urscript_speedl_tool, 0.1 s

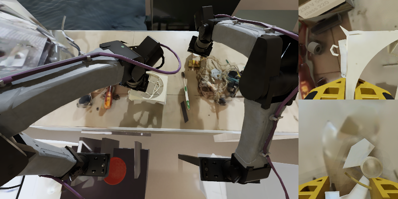R 241 530 469, 17 89 41, 91 2 -42, 41. L -67 457 250, -10 93 35, 95 20 -26, 5. Camera 548, -2 93 36, 100 2 0

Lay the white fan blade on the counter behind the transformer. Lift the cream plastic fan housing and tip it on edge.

speedl(in_tool([0.010, 0.009, -0.006, 0.03, 0.00, 0.02]), a=5) # right
rq_move(255) # right
speedl(in_tool([0.000, 0.000, 0.000, -0.02, 0.02, 0.00]), a=5) # left
rq_move(255) # left
